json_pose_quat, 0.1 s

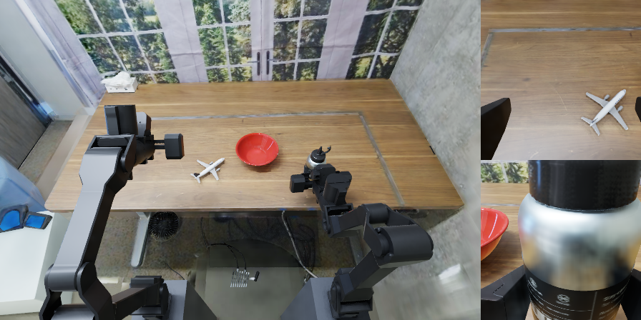R 392 -229 99, 97 5 -24, 5 -100 -1, 50. L 351 247 288, 77 0 -63, 0 -100 0, 86. Camera -112 6 795, 62 1 -79, -1 -100 -3
{"right": {"position": [0.392, -0.229, 0.099], "rotation": [0.019, -0.786, -0.020, -0.617], "gripper": 0.050}, "left": {"position": [0.351, 0.247, 0.288], "rotation": [0.001, 0.903, -0.002, 0.429], "gripper": 0.086}}

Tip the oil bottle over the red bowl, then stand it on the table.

{"right": {"position": [0.392, -0.229, 0.129], "rotation": [0.019, -0.786, -0.020, -0.618], "gripper": 0.044}}
